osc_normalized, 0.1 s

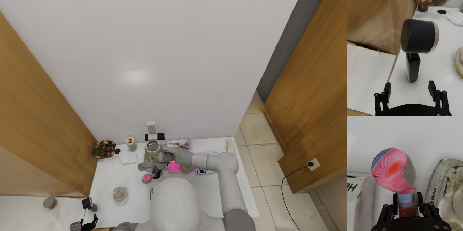R 380 150 81, -8 40 -91, 98 21 1, 34. L 135 544 89, 86 24 -45, 27 -96 0, 70. Camera -52 4 1271, 62 -1 -78, -5 -100 -3

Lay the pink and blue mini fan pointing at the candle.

[-0.003, 0.030, -0.062, 0.000, 0.000, 0.000, 0.62, 0.000, 0.000, 0.000, 0.000, 0.000, 0.000, -1.00]
